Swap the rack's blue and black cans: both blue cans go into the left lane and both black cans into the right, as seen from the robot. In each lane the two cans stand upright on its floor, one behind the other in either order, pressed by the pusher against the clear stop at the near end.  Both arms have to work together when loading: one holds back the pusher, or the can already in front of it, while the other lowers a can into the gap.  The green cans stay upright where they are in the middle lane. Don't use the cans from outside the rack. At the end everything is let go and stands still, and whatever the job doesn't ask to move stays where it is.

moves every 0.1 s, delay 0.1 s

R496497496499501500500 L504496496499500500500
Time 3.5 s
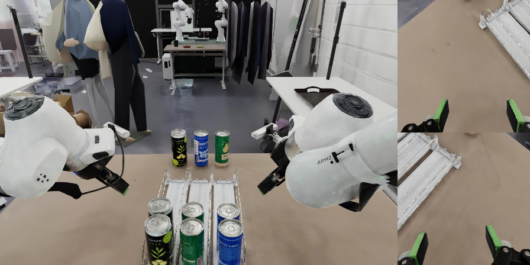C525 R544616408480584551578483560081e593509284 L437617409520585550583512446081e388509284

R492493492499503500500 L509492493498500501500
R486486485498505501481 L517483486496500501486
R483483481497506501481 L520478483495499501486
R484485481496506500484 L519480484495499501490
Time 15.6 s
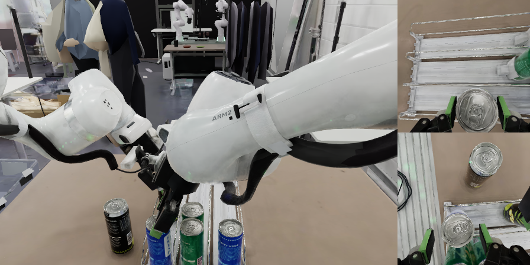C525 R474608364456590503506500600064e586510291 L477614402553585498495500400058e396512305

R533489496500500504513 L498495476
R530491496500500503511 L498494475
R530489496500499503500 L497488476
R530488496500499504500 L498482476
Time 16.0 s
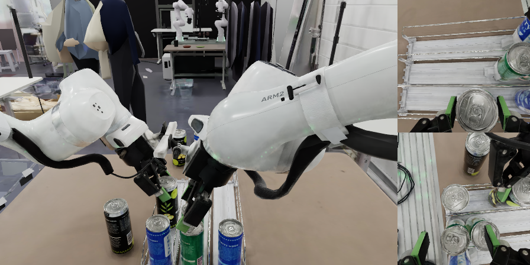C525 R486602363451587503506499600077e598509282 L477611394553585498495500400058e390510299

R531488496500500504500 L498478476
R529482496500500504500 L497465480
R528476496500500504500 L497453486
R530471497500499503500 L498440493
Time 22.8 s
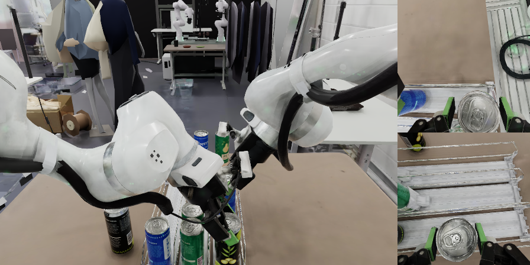C525 R511614404443582503505500600053e587511303 L514615365553585498495501400067e400511297

R500501495 L483478499499500499500
R500501491 L474485499499500498500
R499497480 L467491498500500497508
R498494472 L467488496500501496508
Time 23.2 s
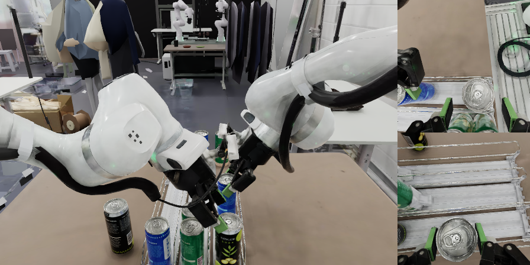C525 R511614401443582503505500600053e589511301 L507606365555583498496500400071e392510293

R498492471 L469489497500500496505
R499487473 L469490497499500497500
R500482474 L470490497499500497500
R500479474 L471489498499501497500
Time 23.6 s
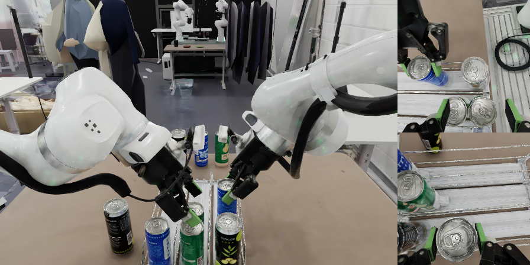C525 R510610390443582503505500600053e597510293 L495600364560580498496500400078e379510286

R501465478 L470483498500501497500
R500452484 L470476497500500497500
R500440491 L470471497500500497500
R502443495 L470473496499500498500
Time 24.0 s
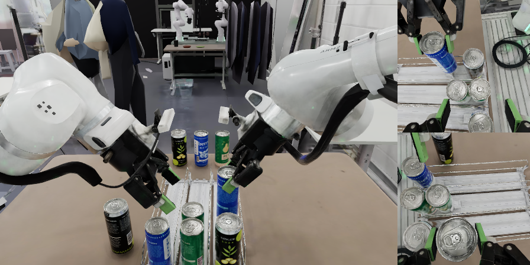C525 R509593383442581504505499600053e606510283 L483591364565576498496501400078e368513278

R501464499 L480484498499500499500
R500481499 L489492499
R500497499 L496500500
L498502500
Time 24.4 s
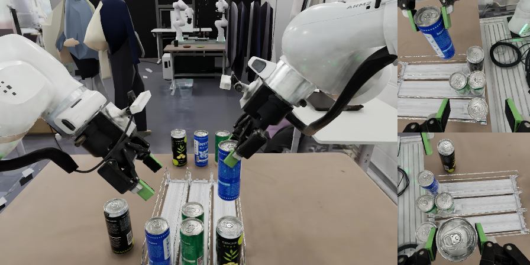C525 R510579382442582503505500600053e609511279 L476583363567574497496500400078e362516272

L499502500
L499502499
L499502499
hold
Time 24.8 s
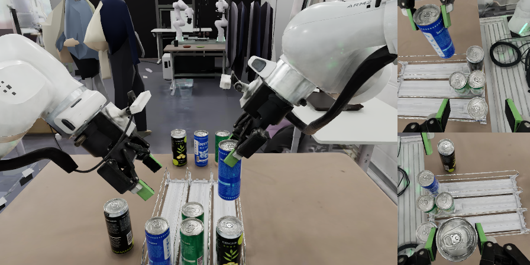C525 R510579382443582503505500600053e609511279 L476583363567575497496500400078e362516272

hold
hold
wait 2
R500500498 L500507501
R500500496 L500514501
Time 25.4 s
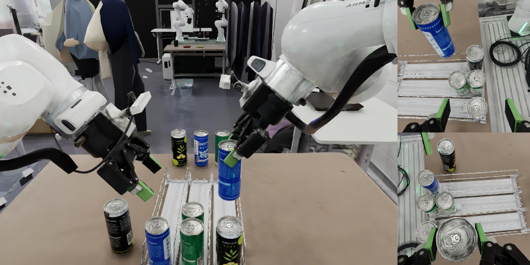C525 R510579382443582503505500600053e609511279 L476584363566575497496500400078e362516272

R500500491 L500526501
R500500487 L502532500
R501499485 L502536501
R501500490 L502525501
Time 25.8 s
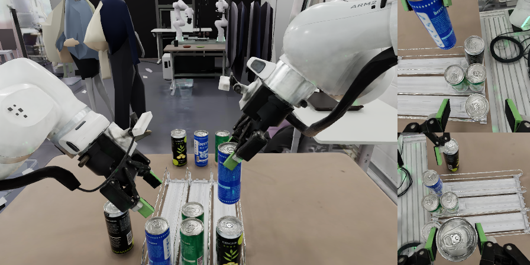C525 R509579378443582502505501600053e610511277 L475595363566575497496500400078e363515275

R500501490 L502524501
R499501488 L501528500
R499500484 L501538501
R501499489 L502525501
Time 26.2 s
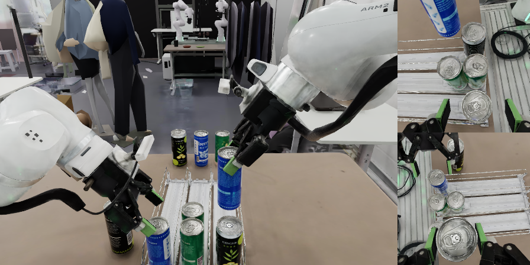C525 R509579374443582502505501600053e612512274 L475608363566575497496499400078e366513280

R501500490 L503515501501500499485
R500501489 L501512501500500499485
R500501485 L500513501500500499460
R501500485 L502507501500500499460
